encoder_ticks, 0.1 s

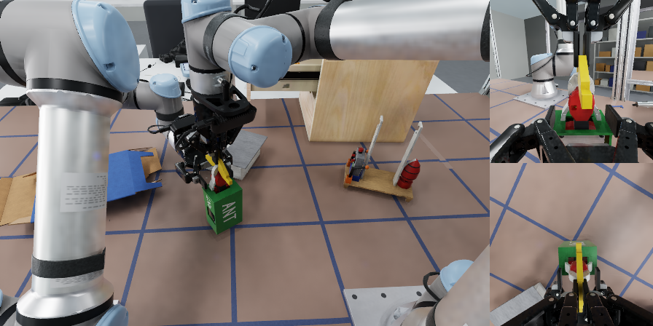R joints 126 -88 104 -107 -91 -174, 329 24 236, 3 1 -100, -50 86 0, 8. L joints -97 -131 -87 -142 53 -179, 333 26 164, -86 -51 -1, -51 86 -1, 69. Camera -168 -14 644, 76 -4 -65, -5 -100 -1
3484,1044,3232,826,1010,73,8,942,561,1056,431,2647,6,69

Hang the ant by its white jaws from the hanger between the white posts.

3484,1025,3185,892,1010,76,0,983,510,1147,386,2682,2,70
